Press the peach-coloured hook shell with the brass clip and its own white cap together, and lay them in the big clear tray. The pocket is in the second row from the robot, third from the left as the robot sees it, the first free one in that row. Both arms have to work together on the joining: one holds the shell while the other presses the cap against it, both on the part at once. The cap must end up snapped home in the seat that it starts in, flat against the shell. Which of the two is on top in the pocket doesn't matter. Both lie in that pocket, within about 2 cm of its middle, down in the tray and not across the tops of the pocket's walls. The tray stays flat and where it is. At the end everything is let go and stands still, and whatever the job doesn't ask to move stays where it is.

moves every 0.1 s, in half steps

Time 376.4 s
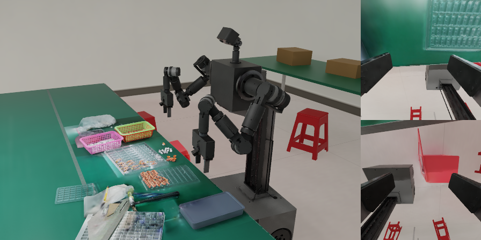C520 R477681800501600500467500594086e498653838 L526680603499600502465497594086e572652600

R498490489496500499493 L491498520501506503494
R497480484494502498493 L480498542502512505494
R494468464486502497490e475472506 L464494574505524508491
R493460449479502494492e469464510 L451492599508536514492e476490513
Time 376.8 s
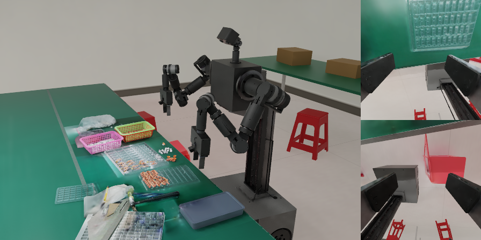C520 R476677793504600492468509594076e495651836 L520680614494600505478494597077e569652603

R491456437469502491489 L444492612508548518491e478488507
R491454424462502488491 L446494612510554521493
R493458419458504487490 L448494613511556521490
R496464418455504488491e505506504 L450496609510558521492
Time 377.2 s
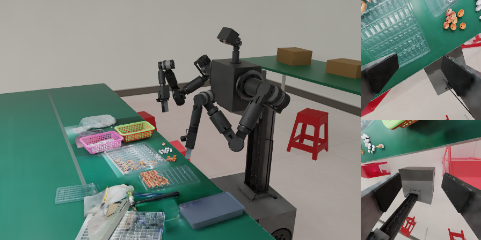C520 R475668775512592463472539588062e493650834 L509678638483597516520487597065e565650606

R497470420455504488489e514514507 L449496605510560521491
R496472424456504486491 L452498604511558521492
R497476420454504485489 L452498604511558521490
R499478416454504485492 L452500604511558521492
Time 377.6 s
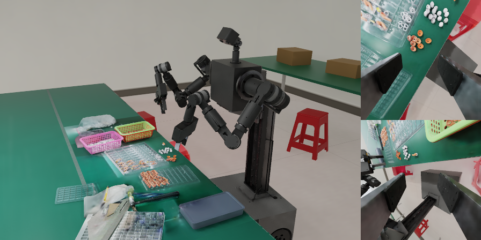C520 R474661757518572433479569569048e498655831 L498678660479593532563488577053e560649611

R500480413458504487492 L450500607511558521491
R501482411460504487494 L451502612512558519492
R499488427469502491500 L448506613510552519494
R499492438477502492500 L447508617510550519500
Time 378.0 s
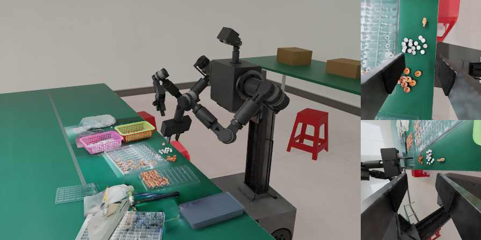C520 R474658738522549416487587548043e504662824 L487680683483587546590495543044e553644620

R501494456485502495500 L450516614510540514500
R501498468491500497500 L449524616509532512500
R501500481 L461540588504516506500e468462546
R500500487498500499500 L473546567e479472535
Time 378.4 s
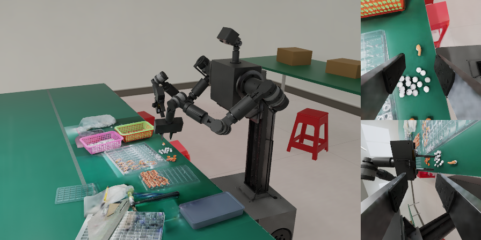C520 R474657732523543412490590541042e506663820 L479685703487584553597500525043e546638631

L484544539
R501502504 L492534521
R500502506 L498516510
R501502504 L501502504
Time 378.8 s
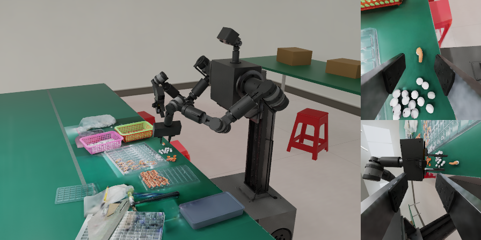C520 R473656731523542412490591541042e506664820 L476692708487584553597500525043e545637635

R499502504
R498502506
R501502504
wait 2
L499514504500502500488
L497528508500504500489
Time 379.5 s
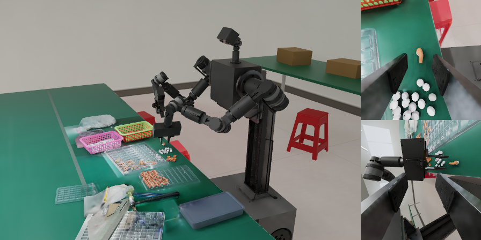C520 R474656731523542412490591541042e506664820 L476694709487584553597500524035e545637635

L499526508500502500485
L500520506500500500487
L499514504500500500495
L499510504e495492496
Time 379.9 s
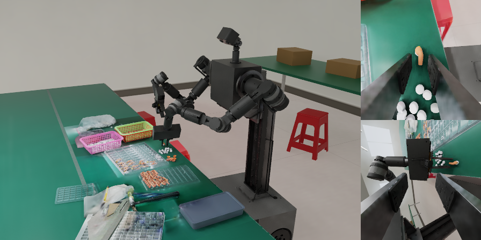C520 R473656731523542412490591541042e506664820 L476698710487584553597500523023e545638637

L499504502e496492494
hold
hold
hold
L501502498
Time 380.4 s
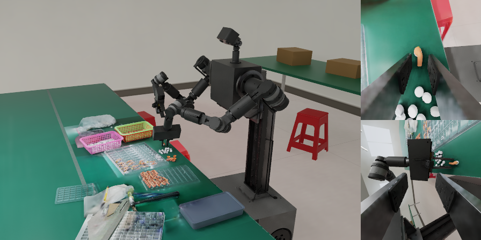C520 R473657731523542412490591541042e506664820 L476699710487584553597500523023e545637637

L499502497
L499500497500500500478
L500498500500500500478
L500500500500500500494
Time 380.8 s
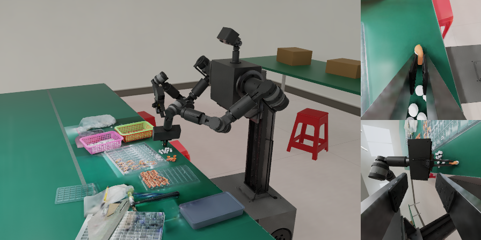C520 R473657731523542412490591541042e506664820 L476699710487584553597500523007e545637636

L500500500500500500494
L500500500500500500494
L500490500
L501478498
R505508481 L505454493511502504494
R509516463 L509434486521500506494
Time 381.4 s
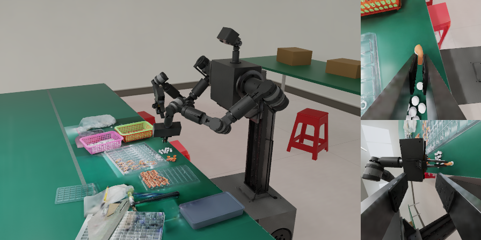C520 R474658730522543412490590541042e506664819 L476693710486582556597501522007e545637634

R516528438500502500500 L515426471534500506494
R521538420 L521422461543500509494
R520532428 L521434461540498508494e548540426
R515524448 L519450466530498507494e539526446
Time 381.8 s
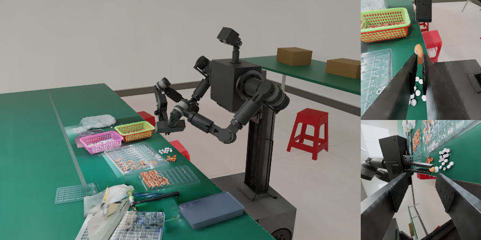C520 R478664714522542412490591541042e511666811 L480676702482561577597501523007e554646618

R510516465 L513464477518500504494
R506512477 L511476483510500502494
R502504488 L505486493
hold
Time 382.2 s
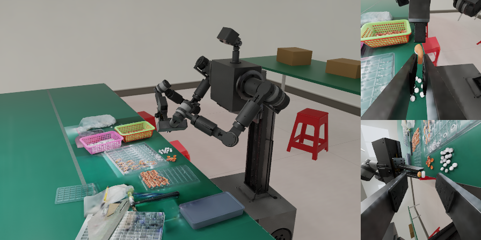C520 R479667710522542412490591541042e512666809 L482671700481555581597501523007e558648614

hold
hold
R504506484499504502492
R507510470501504503492
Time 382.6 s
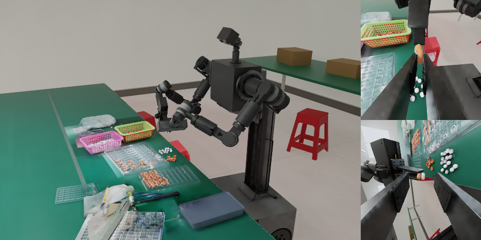C520 R479668708520543412490590542037e513666808 L482671700481555581597501523007e558648614

R507510470501502503491
R504510476499500502493
R504508482e495498509
R504504489e491496514
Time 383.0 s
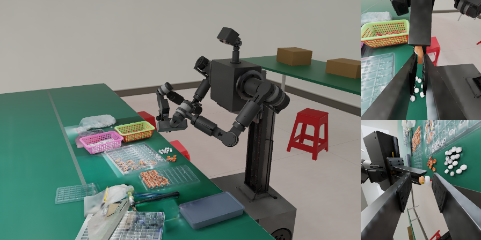C520 R481669703520543412489590541031e514666807 L482671700481555581597501523007e558648614

R502502494500500500470
R500500500500500500470
R500500500500500500487
R500500500500500500488
R500500500500500500488
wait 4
R500500500500500500520
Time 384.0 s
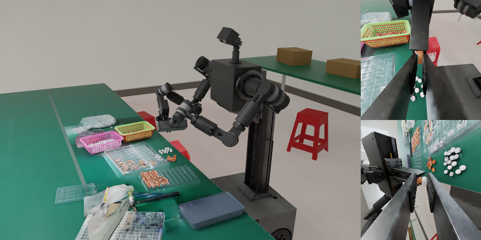C520 R480669703519543412489590542019e513666808 L482671699480555581597501523007e558648614

R500500500500500500520
R500500500500500500508
hold
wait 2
R496492516
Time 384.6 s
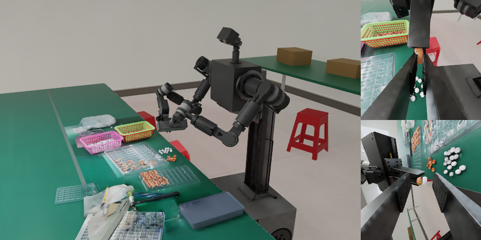C520 R480669703519543412489590541033e513666809 L482671699480555581597501523007e558648614

R493484531
R488472557500500500506 L497500478497492497494
R483464575500500500506 L495502456496486494494
R482466572 L481504446492468486494
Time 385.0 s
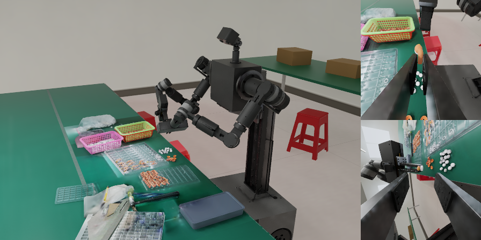C520 R478663715520543412489590541038e511666814 L481671693476557578595496532007e559648611

R485468565 L467504443489450479494
R490478545 L462506448484448479494
R493486530 L463506457484448479494
R496492516 L465504462486448480494
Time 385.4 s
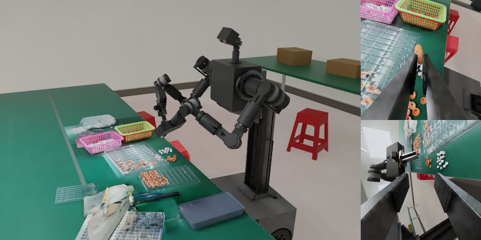C520 R476659724519543412489590541038e509665819 L473673683459570558572486568007e559647610

R499498504 L466504464486450480494
L468504465485450477494
L469506463485448477494
L471506464486448480494
